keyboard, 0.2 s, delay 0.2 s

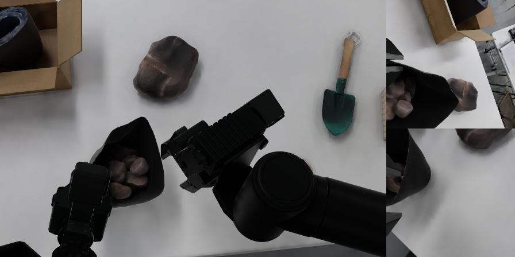R -21 863 221, -32 95 6, 56 24 -79, 47. L -169 878 211, -4 65 76, 96 23 -15, 9. Camera 1031, 0 95 31, 100 0 0

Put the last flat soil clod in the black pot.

R> d28 f12 w1 q3 l2 L> x9
